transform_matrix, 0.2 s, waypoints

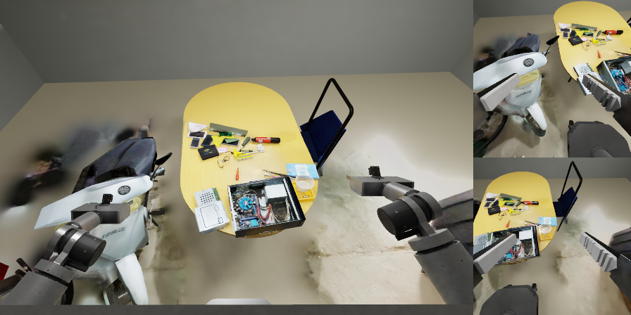R 541 -436 553, 74 -3 -67, -2 -100 3, 78. L 494 443 466, 72 3 -69, 1 -100 -4, 78. Base. Camera 84 1 1214, 64 1 -77, 0 -100 -1
right matrix: 0.675 -0.022 0.738 0.541 0.006 -0.999 -0.035 -0.436 0.738 0.028 -0.674 0.553; gripper: 0.078
left matrix: 0.695 0.013 0.719 0.494 -0.018 -0.999 0.035 0.443 0.719 -0.037 -0.694 0.466; gripper: 0.078
base: 0.000 0.000 0.000

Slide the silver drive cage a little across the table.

right matrix: 0.676 -0.022 0.737 0.541 0.006 -0.999 -0.034 -0.436 0.737 0.027 -0.675 0.552
left matrix: 0.695 0.013 0.719 0.494 -0.017 -0.999 0.035 0.443 0.719 -0.037 -0.694 0.466
base: 0.009 0.004 -0.001
